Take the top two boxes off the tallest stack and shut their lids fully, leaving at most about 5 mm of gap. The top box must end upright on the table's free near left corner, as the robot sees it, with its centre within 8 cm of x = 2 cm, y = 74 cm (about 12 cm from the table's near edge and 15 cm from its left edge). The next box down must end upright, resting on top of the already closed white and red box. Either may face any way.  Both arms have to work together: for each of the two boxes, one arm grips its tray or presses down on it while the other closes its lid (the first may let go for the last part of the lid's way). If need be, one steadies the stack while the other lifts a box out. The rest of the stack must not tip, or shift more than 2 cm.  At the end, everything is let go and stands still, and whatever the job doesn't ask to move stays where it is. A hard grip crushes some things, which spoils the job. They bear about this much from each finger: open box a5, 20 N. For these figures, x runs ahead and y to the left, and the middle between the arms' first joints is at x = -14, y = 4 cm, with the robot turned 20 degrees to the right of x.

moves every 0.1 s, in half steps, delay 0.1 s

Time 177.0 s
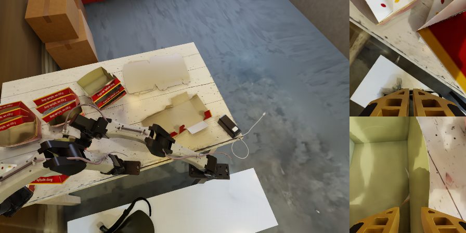C562 R387719328429570491500513599020 L359699267480595525560492579002

R500496500500500500490
R500496500500500500490
R500496500500500500490
R500500500500500500495
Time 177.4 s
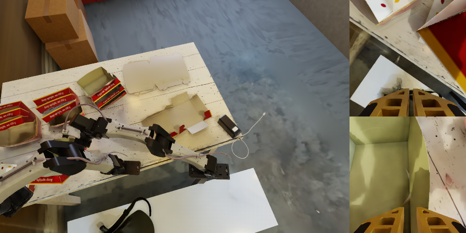C562 R387719328428569491500513599005 L359699267480595525560492579002

hold
hold
hold
hold
R500502500500502500496 L500492517
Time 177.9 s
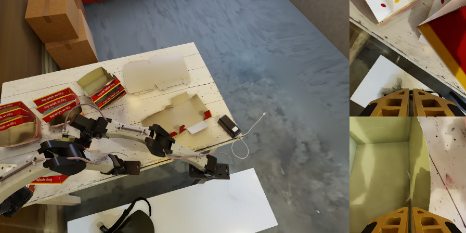C562 R387719328428569491500513599002 L359699267480595525560491579002

L500484536501500504500
L500472559500500506500
L498456582499500508500
L496458564498500510500
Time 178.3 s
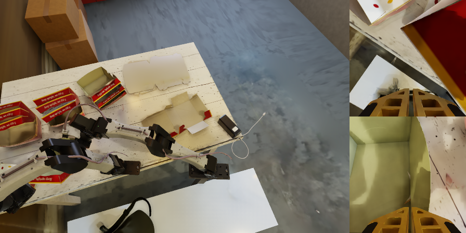C562 R387719328428569491501513599002 L360697274481595526561491579002

R502502501501500498507 L497462567501498509500
R503504499 L500468575502496505500
R503504499 L499470574502498505500
L501468579502496505500
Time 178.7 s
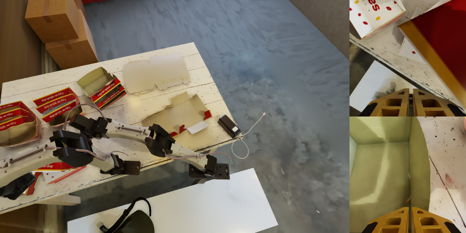C562 R387719328428569492501513599002 L360693284479594526561492578002

L504472582504496501500
L504476576
L507488573503496497500
L511496570504494495500
